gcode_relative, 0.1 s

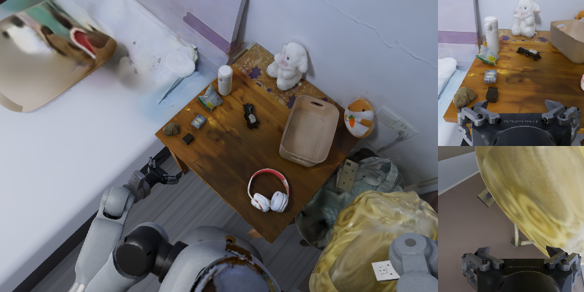R 229 -487 419, 3 -56 -83, 86 43 -26, 102. L 296 343 177, 79 -20 -58, -24 -97 1, 102. Camera 87 54 1268, 30 14 -94, 41 -91 0

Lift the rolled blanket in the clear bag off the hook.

T1 G91 G1 X0.0 Y0.0 Z0.0 A0.0 B0.0 C0.0 S97.7
